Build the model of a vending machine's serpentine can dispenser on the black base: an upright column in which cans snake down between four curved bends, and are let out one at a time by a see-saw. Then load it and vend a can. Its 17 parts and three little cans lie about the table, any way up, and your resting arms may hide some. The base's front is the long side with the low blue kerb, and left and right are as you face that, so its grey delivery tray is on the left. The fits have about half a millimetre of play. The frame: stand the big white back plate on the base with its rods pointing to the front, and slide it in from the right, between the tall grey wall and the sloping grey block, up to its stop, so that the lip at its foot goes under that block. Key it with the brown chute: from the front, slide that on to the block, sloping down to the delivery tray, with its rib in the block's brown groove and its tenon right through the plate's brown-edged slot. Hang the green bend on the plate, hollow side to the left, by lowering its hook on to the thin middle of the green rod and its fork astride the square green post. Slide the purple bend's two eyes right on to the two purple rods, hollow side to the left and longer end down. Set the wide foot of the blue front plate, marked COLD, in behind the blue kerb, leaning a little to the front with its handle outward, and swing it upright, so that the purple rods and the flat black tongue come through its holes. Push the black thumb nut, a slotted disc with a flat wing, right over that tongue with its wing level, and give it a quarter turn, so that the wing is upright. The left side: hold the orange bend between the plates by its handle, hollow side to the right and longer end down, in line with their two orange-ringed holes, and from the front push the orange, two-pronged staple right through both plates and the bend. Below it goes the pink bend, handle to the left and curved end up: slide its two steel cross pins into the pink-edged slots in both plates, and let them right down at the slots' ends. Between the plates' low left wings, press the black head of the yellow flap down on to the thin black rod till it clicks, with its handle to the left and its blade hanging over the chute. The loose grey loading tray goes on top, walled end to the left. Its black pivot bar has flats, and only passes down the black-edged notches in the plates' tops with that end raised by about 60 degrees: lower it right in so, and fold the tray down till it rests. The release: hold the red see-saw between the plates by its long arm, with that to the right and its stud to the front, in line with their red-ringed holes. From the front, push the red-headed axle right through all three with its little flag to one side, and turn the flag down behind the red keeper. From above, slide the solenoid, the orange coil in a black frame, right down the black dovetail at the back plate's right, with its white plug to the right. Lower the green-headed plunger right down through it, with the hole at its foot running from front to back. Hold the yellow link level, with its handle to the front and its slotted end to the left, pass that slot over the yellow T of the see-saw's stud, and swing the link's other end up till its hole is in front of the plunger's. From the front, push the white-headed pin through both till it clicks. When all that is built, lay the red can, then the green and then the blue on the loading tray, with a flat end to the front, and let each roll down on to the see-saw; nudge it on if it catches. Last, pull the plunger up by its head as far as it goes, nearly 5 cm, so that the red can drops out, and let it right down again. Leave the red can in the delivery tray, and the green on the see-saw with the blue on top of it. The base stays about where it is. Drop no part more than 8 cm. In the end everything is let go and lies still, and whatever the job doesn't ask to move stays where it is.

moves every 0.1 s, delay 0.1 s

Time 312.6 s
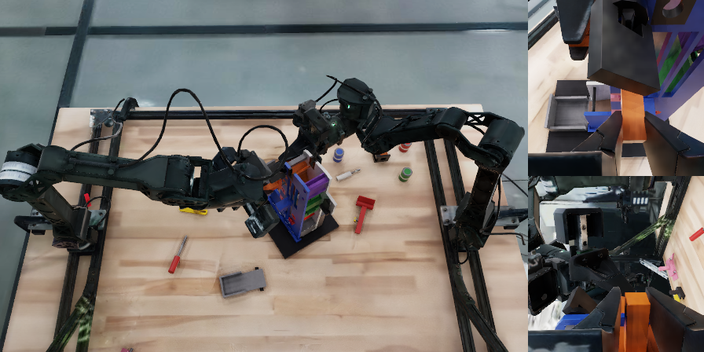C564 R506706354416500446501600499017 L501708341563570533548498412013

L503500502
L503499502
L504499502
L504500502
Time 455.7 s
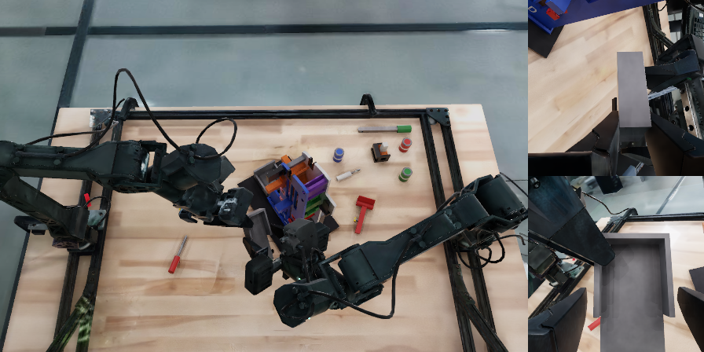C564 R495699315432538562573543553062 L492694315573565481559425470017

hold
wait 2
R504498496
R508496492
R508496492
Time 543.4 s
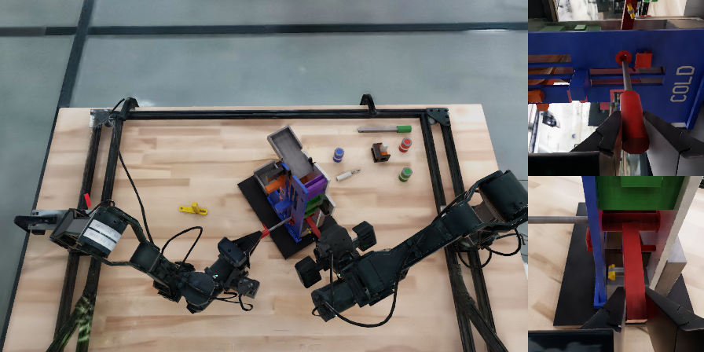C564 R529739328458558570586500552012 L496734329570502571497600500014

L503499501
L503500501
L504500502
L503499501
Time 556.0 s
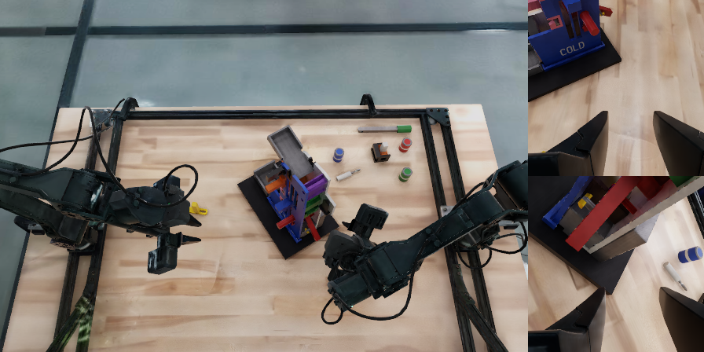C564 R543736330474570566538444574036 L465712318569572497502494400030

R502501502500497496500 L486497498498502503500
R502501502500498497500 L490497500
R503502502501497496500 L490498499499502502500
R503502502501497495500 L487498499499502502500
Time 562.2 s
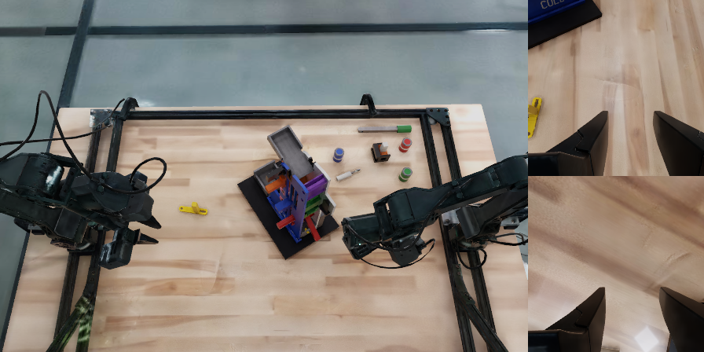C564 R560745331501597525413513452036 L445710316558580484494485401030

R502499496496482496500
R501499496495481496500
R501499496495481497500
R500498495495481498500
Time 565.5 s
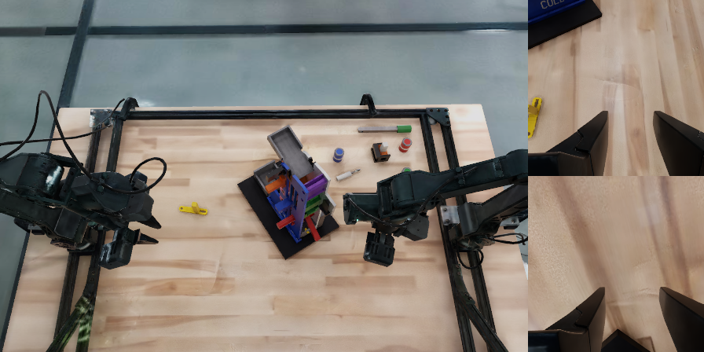C564 R560747328496600505468503405036 L445710316558580484494485401030

hold
hold
hold
R499500506501503501500
R495500523504513504500
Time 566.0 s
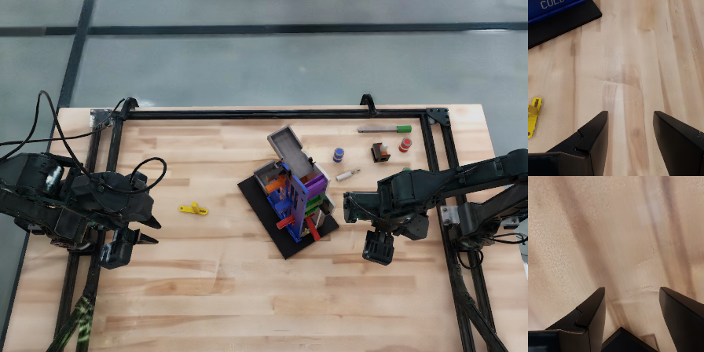C564 R560747329495600505467503406036 L445710316558580484494485401030

R493498545508526508500
R497496565511538511500
R505494578514545513500
R517492584516548514500
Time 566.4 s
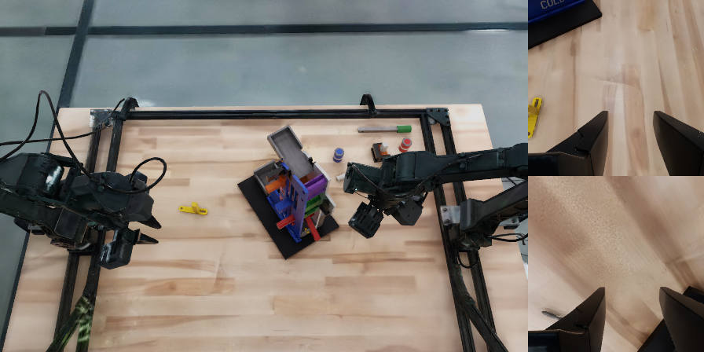C564 R558746350489597520432508427036 L445710316558580484494485401030

R528490581516548513500
R534489569515543511500
R533490552512534509500
R523493531508521505500
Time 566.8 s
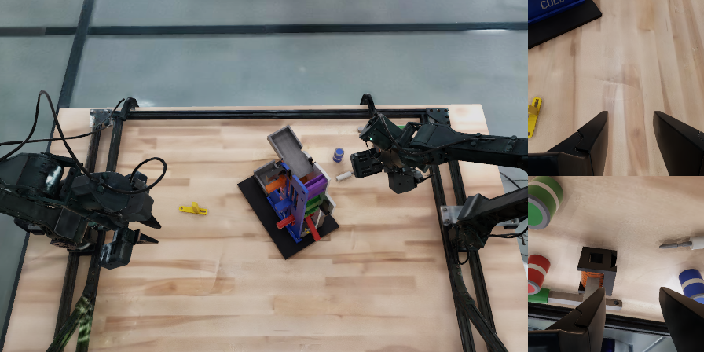C564 R568741381494588546402503482036 L445710316558580484494485401030

R510497512503509502500
R502499502
hold
hold
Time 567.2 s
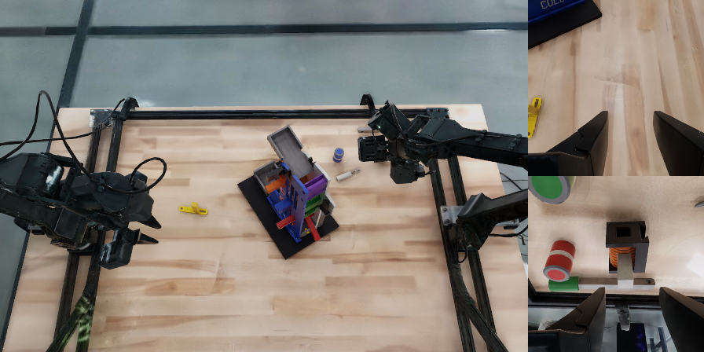C564 R573740387498586551400501495036 L445710316558580484494485401030

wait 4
R500508505500499500500
R501515509500498500500
R501515509
R500512506500498499500
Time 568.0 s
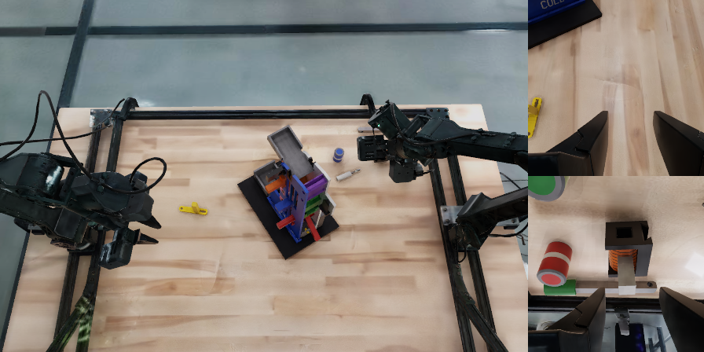C564 R573743389497586551400500494036 L445710316558580484494485401030

R500510505
R501510505
R501507504500499500500
R500505502
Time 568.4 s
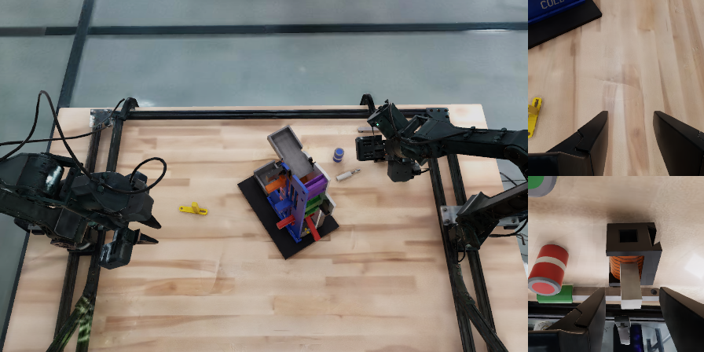C564 R573747391497586551400501493036 L445710316558580484494485401030

R500504501
R500505501
R501505502
R501505503500499500500
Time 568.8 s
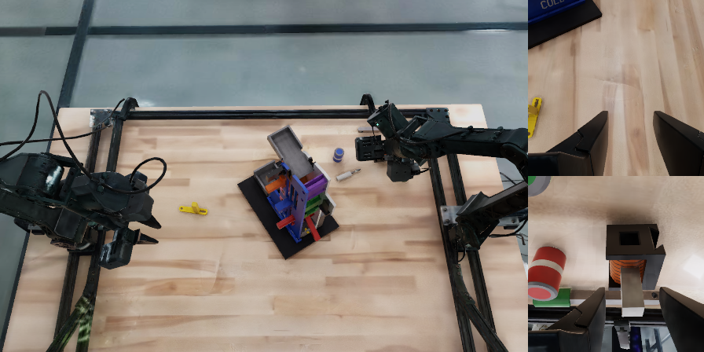C564 R573749392496586551400501492036 L445710316558580484494485401030

R501505502
R500503500500499499463
R500502499500499499463
R500501500500500500476
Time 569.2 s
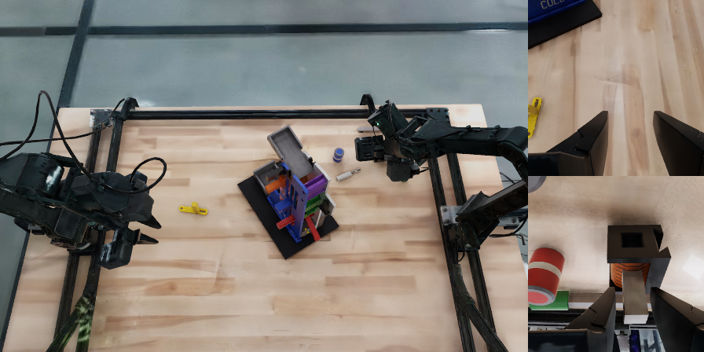C564 R573750393496586551400501491018 L445710316558580484494485401030

R501501500500500500488
R500500500500500500488
R500501499500500499488
hold
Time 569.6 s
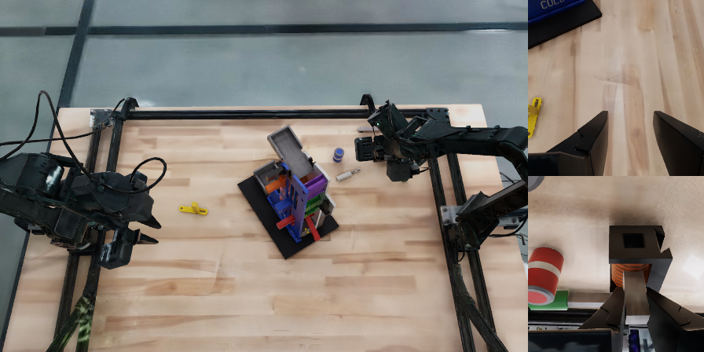C564 R573750393496586552400501491013 L445710316558580484494485401030

hold
hold
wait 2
R501492500
R501483500
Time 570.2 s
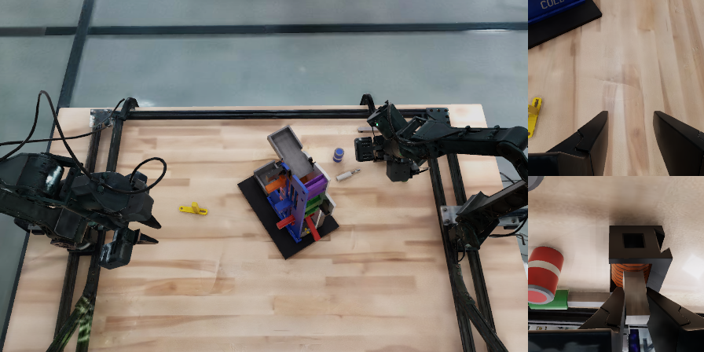C564 R573750393496585552400501491013 L445710316558580484494485401030

R496474500500503503490
R492470501501507505490
R487472501503512509490
R485478501504515511490
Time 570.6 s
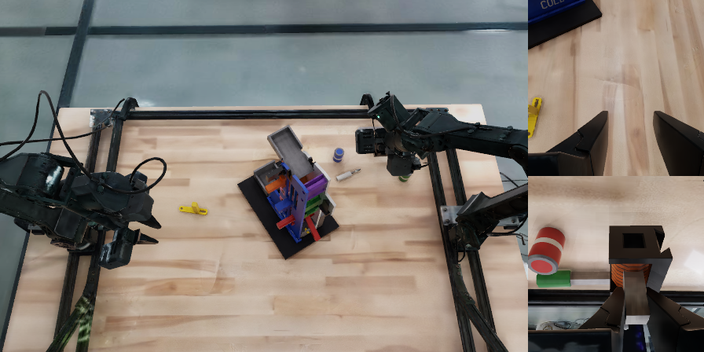C564 R571741393496585552400497497013 L445710316558580484494485401030

R484480502505516513490
R484478502506515513490
R484478502505514514490
R484477502505514514490
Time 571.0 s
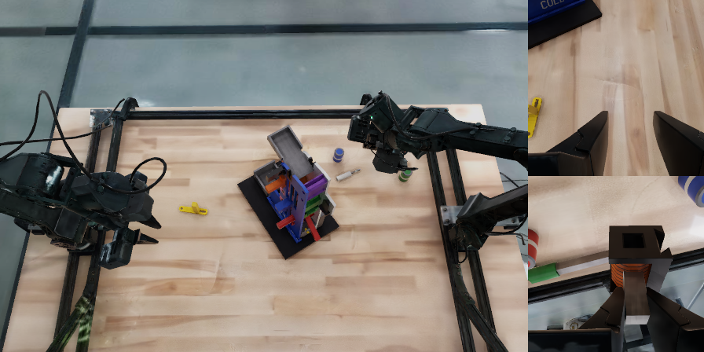C564 R565732393494581558403481517013 L445710316558580484494485401030

R484477501505514515490
R485477500505514515490
R485477499504513516490
R486477499504513516490
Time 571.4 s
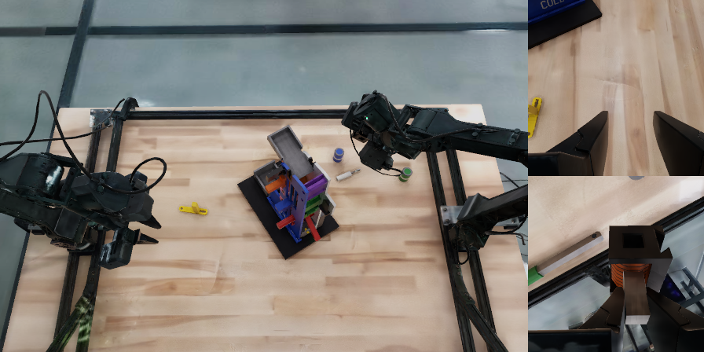C564 R560724394491576564414461533013 L445710316558580484494485401030

R487477498503513516490
R486476498503512516490
R486477497503511516490
R487476497503512517490
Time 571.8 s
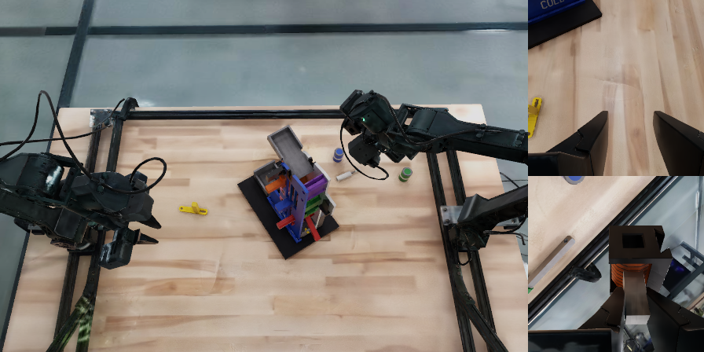C564 R555715393486571570431443545013 L445710316558580484494485401030

R488476495502511518490
R489477495502511518490
R489477495501511518490
R489476494501510518490
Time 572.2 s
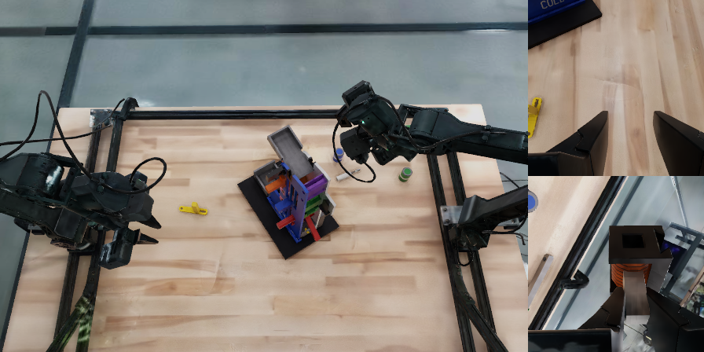C564 R551706391482565574454428552013 L445710316558580484494485401030

R490477493501510518490
R490477493501510518490
R491477493500509519490
R492476493500509519490
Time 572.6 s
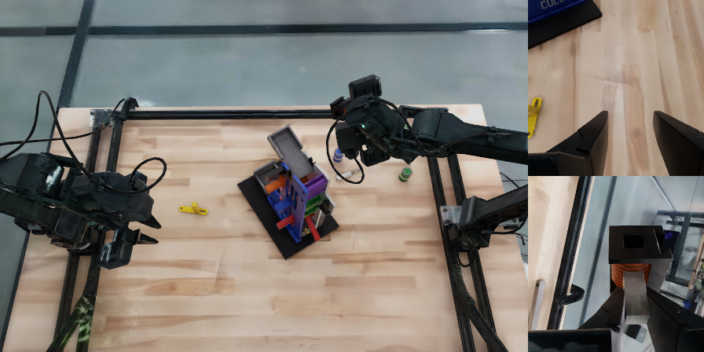C564 R547698388477559577481420556013 L445710316558580484494485401030

R493477492499508519490
R493476492499508519490
R493477491499508519490
R494477492499508519490
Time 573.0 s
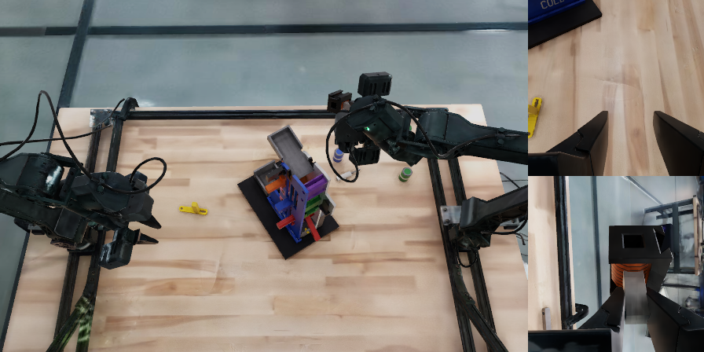C564 R545690385472554579508419558013 L445710316558580484494485401030

R494478491498508519490
R495478491498507519490
R495478490497507520490
R495479489497506520490
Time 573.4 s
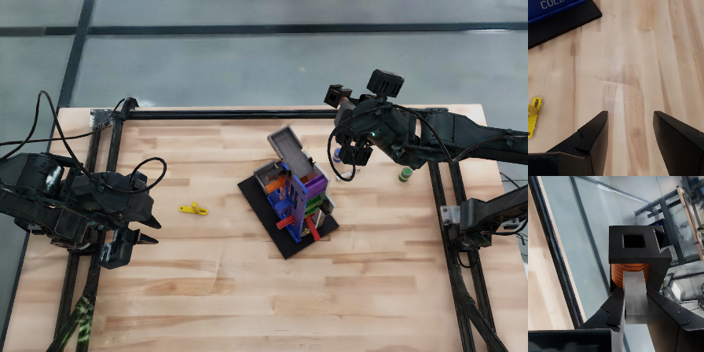C564 R543682381467548581534426558013 L445710316558580484494485401030

R494480487496506520490
R493482485495505519490
R490484481494505519490
R488488478493504519490
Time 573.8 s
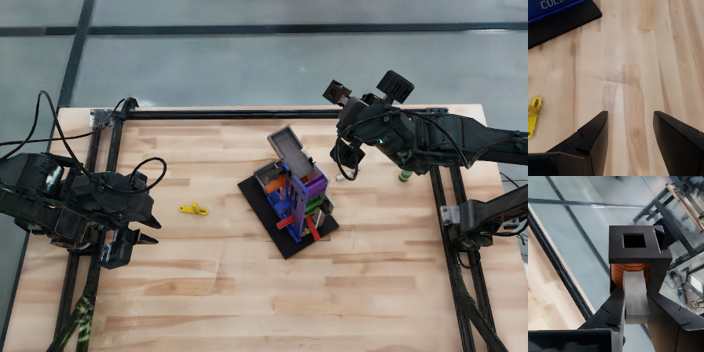C564 R540676376462544581557442558013 L445710316558580484494485401030

R485492473491503518490
R483496469490501516490
R488498478493501510490
R489498478494501510490
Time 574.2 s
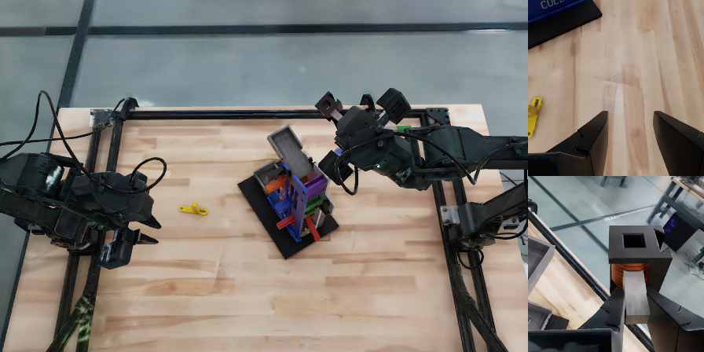C564 R534675365455544577570463562013 L445710316558580484494485401030

R488498472492500511490
R488499472492500511490
R490500472492501511490
R489500467491500511490
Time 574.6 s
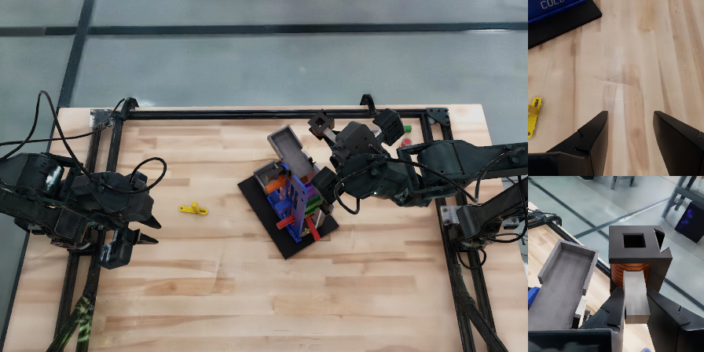C564 R530675354449545573574479564013 L445710316558580484494485401030

R490498469491500511490
R492498469491501510490
R493499466491501511490
R494500467491501511490
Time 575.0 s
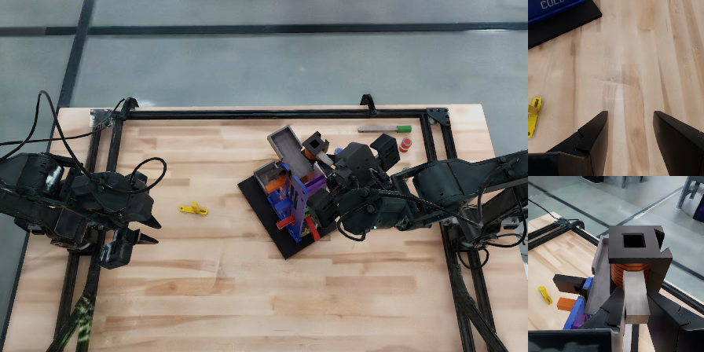C564 R526676341443547568576497565013 L445710316558580484494485401030

R495500468491501510490
R497499466490501510490
R498499467491500510490
R500499467490502512490
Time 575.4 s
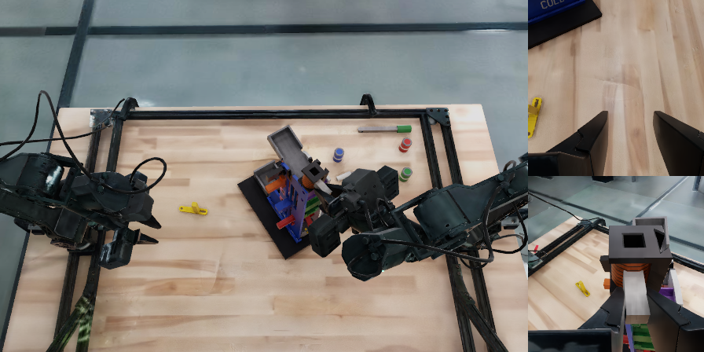C564 R524677327438547563576516563013 L445710316558580484494485401030

R502500465489504513490
R502500476491503510490
R509507490494506506490
R517515497496510504490
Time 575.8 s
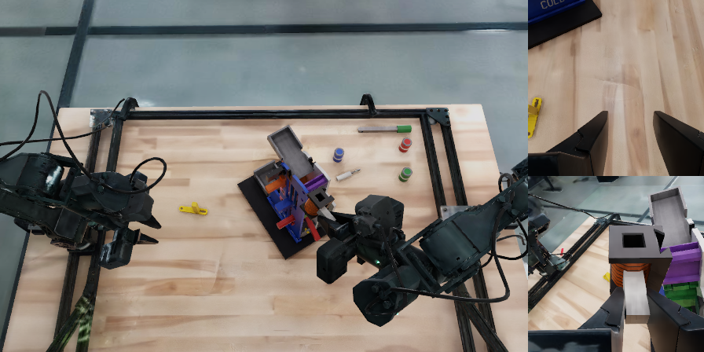C564 R524678316434546560575534557013 L445710316558580484494485401030

R515524503501508496490
R508527510506504488490
R502519509506501489490
R502515507505500491490
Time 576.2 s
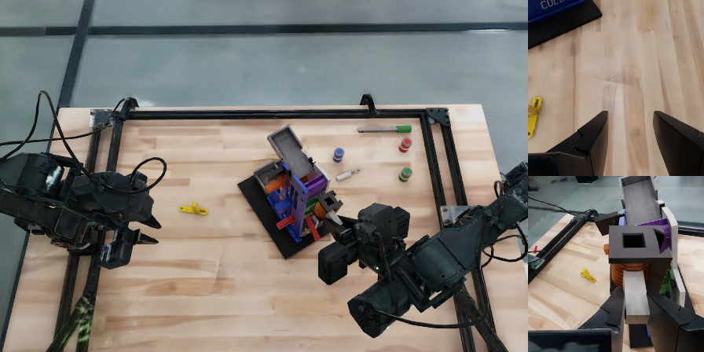C564 R529687317444548567582526550013 L445710316558580484494485401030

R501514507505500491490
R500515508505500491490
R500511506504499493490
R500508504503499495490
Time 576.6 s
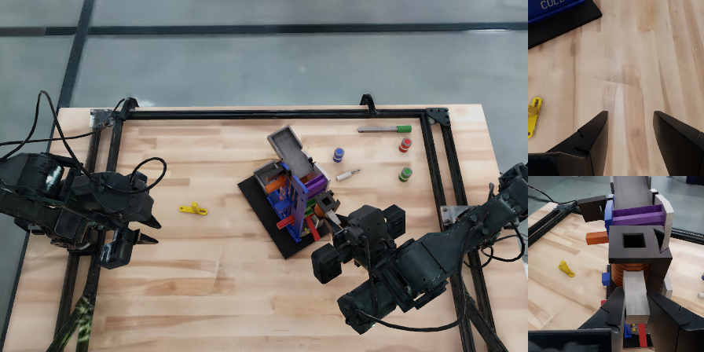C564 R530693320450550570585513552013 L445710316558580484494485401030

R500507504502500495490
R500506503502500496490
R500505503502500497490
R500504502501500498490
